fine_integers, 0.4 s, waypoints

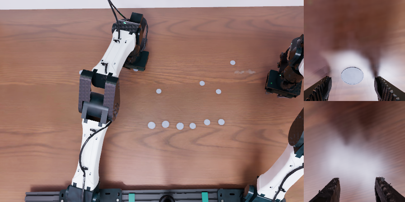R 358 -370 55, -2 0 -100, -31 -95 0, 38. L 483 123 14, 0 0 -100, -24 -97 0, 39. Camera 30 25 906, 33 4 -94, 0 -100 -4
35765,-36962,5503,-31003,4972,339,3798,48291,12309,1388,31163,-3800,22,3850

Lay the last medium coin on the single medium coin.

35764,-36957,5517,-31001,4978,345,3850,48902,12977,410,31146,-3885,334,3972
